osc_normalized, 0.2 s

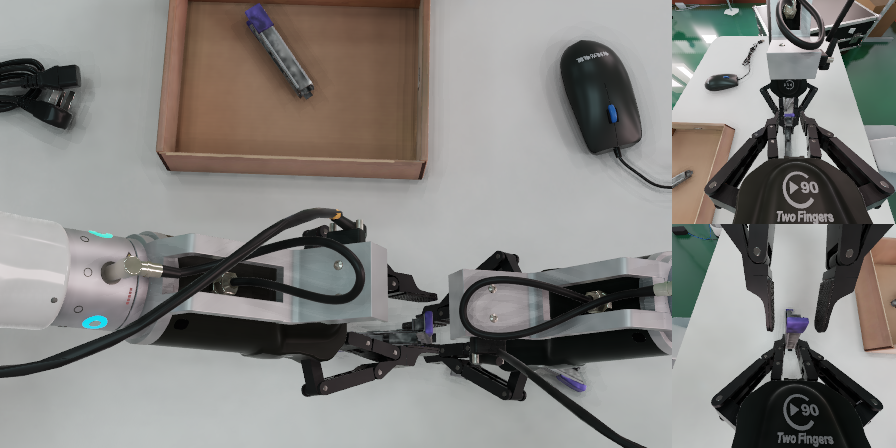R 404 -64 37, 0 67 -74, 100 0 0, 16. L 403 -62 121, -1 -77 -64, -100 0 0, 37. Camera 299 -2 847, 25 1 -97, 0 -100 -1

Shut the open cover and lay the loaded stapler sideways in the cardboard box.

[0.000, 0.000, 0.000, 0.000, 0.000, 0.000, 1.00, 0.001, -0.003, 0.001, -0.006, 0.005, -0.001, 0.70]
